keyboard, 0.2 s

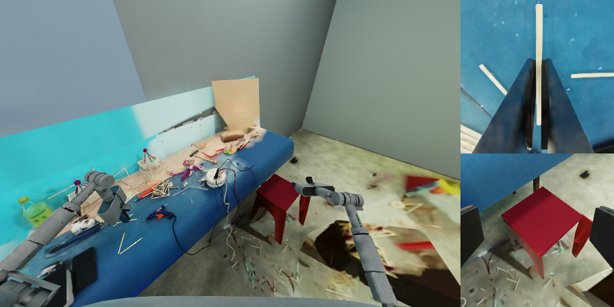R 401 694 630, -1 60 80, 100 -1 2, 88. L -547 730 442, 0 100 1, 21 1 -98, 4. Base. Camera 783, -1 59 81, 100 2 0

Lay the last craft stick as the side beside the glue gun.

L> d28 f7 s26 e17 x2
